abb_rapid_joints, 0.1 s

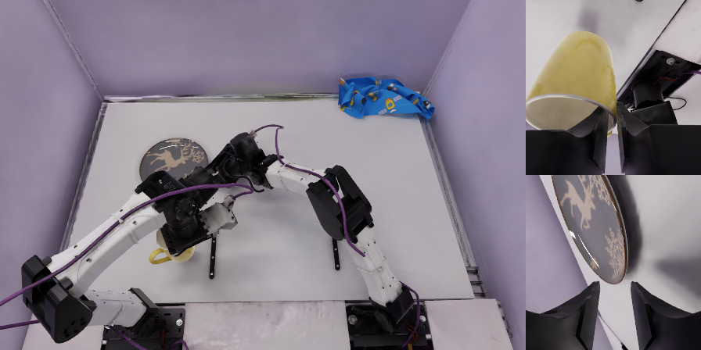R joints 41 136 99 -1 -15 78, 411 164 52, 40 71 -59, -29 -51 -81, 34. L joints -42 76 70 -85 1 23, 138 204 160, -2 -2 -100, -90 -43 2, 7. Camera -160 3 980, 52 0 -85, -1 -100 -1
T_ROB_R: MoveAbsJ [41.3,135.8,99.0,-0.9,-15.4,78.2], vmax, fine, tool0;
T_ROB_R: g_MoveTo 34.4;
T_ROB_L: MoveAbsJ [-41.8,75.5,70.4,-85.3,1.1,23.3], vmax, fine, tool0;
T_ROB_L: g_MoveTo 7.1;

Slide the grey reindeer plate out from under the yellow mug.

T_ROB_R: g_MoveTo 33.8;
T_ROB_L: MoveAbsJ [-41.9,76.2,70.3,-85.1,0.6,23.2], vmax, fine, tool0;
T_ROB_L: g_MoveTo 0.0;
